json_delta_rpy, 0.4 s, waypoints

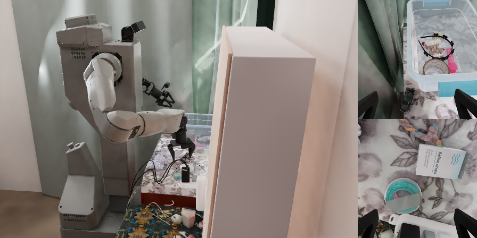R 397 -205 99, 4 2 -100, 92 39 5, 85. L 278 289 226, 84 -6 -53, -8 -100 -1, 89. Camera 560 -1747 873, -11 93 -34, 99 12 0

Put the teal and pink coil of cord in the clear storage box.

{"right": {"position": {"x": -8.7, "y": -31.6, "z": -32.0}, "rotation": {"roll": -1.5, "pitch": 2.5, "yaw": -7.7}, "grip": 0.95}, "left": {"position": {"x": 0.1, "y": 0.0, "z": 0.2}, "rotation": {"roll": 0.0, "pitch": -0.1, "yaw": 0.0}}}
